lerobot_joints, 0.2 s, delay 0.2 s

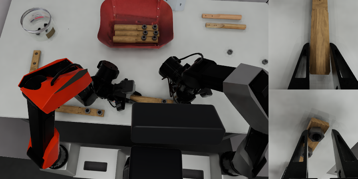R joints 46 114 -70 45 0 121, 197 -109 31, 2 1 -100, -95 -31 -2, 31. L joints -35 116 -29 -39 -43 39, 215 34 16, -5 -87 -50, -100 5 0, 27. Camera -41 48 800, 35 0 -94, 4 -100 1
{"right_j1.pos": 45.7, "right_j2.pos": 114.1, "right_j3.pos": -69.8, "right_j4.pos": 45.1, "right_j5.pos": 0.1, "right_j6.pos": 121.0, "right_grip.pos": 30, "left_j1.pos": -34.8, "left_j2.pos": 116.3, "left_j3.pos": -29.1, "left_j4.pos": -38.6, "left_j5.pos": -43.2, "left_j6.pos": 38.5, "left_grip.pos": 26}

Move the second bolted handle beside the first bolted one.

{"right_j1.pos": 43.6, "right_j2.pos": 112.4, "right_j3.pos": -74.7, "right_j4.pos": 52.2, "right_j5.pos": 0.3, "right_j6.pos": 117.0, "right_grip.pos": 29, "left_j1.pos": -34.9, "left_j2.pos": 116.2, "left_j3.pos": -29.1, "left_j4.pos": -38.8, "left_j5.pos": -42.6, "left_j6.pos": 38.5, "left_grip.pos": 0}
